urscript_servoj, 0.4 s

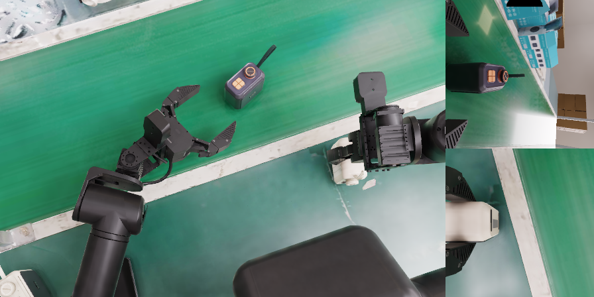R joints -35 -86 60 -145 -145 10 -74, 248 -261 63, 7 -2 -100, -26 -97 0, 54. L joints -10 29 -29 -103 19 16 -35, 454 -38 76, 41 -87 -27, -91 -42 0, 108. Camera 150 63 973, 22 -8 -97, -32 -95 0
servoj([-0.6152, -1.4997, 1.0500, -2.5341, -2.5341, 0.1703, -1.2911]) # right
rq_move(127) # right
servoj([-0.1776, 0.4998, -0.5063, -1.8002, 0.3257, 0.2794, -0.6114]) # left
rq_move(0) # left

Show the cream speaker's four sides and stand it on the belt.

servoj([-0.6630, -1.5369, 0.9993, -2.5786, -2.6102, 0.2034, -1.3197]) # right
rq_move(225) # right
servoj([-0.2187, 0.5105, -0.5119, -1.8061, 0.3388, 0.3100, -0.6692]) # left
rq_move(1) # left
